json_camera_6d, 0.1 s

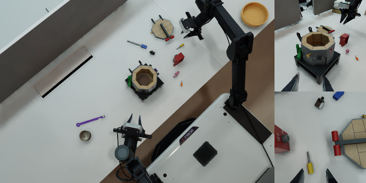R 259 -313 1185, -54 42 73, -38 -89 23, 31. L -7 117 974, 18 -90 40, 98 18 -4, 33. Camera 1200, -2 -22 -98
{"right": {"position": [0.259, -0.313, 1.185], "rotation": [-0.747, 0.152, -0.647, -0.384, -0.893, 0.234], "gripper": 0.031}, "left": {"position": [-0.007, 0.117, 0.974], "rotation": [0.034, -0.403, -0.915, 0.983, 0.179, -0.043], "gripper": 0.033}}

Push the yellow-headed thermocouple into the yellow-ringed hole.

{"right": {"position": [0.267, -0.310, 1.202], "rotation": [-0.678, 0.206, -0.706, -0.482, -0.849, 0.215], "gripper": 0.026}, "left": {"position": [-0.007, 0.117, 0.974], "rotation": [0.034, -0.403, -0.914, 0.983, 0.178, -0.042], "gripper": 0.033}}
